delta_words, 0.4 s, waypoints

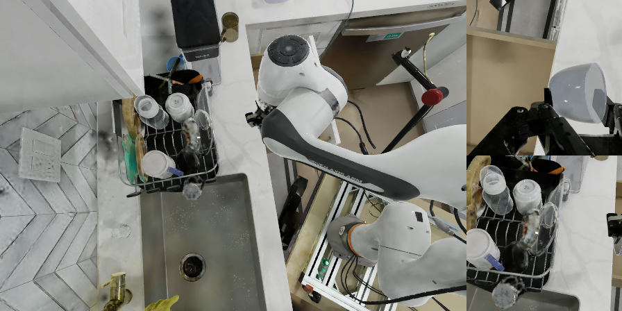R 105 670 251, 4 100 0, -96 3 -29, 48. Camera 1070, 0 98 21, 100 0 0

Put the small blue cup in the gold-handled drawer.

R right 112 down 142 away 76 tipnear 1 ccw 12 tipleft 2 close 39
